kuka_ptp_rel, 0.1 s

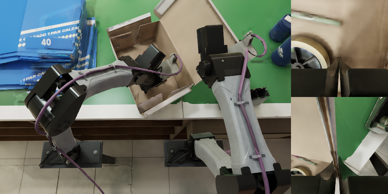R joints 6 64 62 -64 29 60, 237 -260 178, 41 -44 -80, -84 -53 -13, 3. L joints -47 106 65 -23 9 19, 258 -70 19, 18 -43 -89, -92 -38 0, 0. Camera -50 -43 796, 32 0 -95, -1 -100 0

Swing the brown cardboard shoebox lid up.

R: PTP_REL {A1 1.54, A2 0.13, A3 0.18, A4 -0.82, A5 1.16, A6 1.44}
R: GRIP(0.0)
L: PTP_REL {A1 -0.04, A2 0.01, A3 0.02, A4 -0.03, A5 -0.08, A6 0.00}
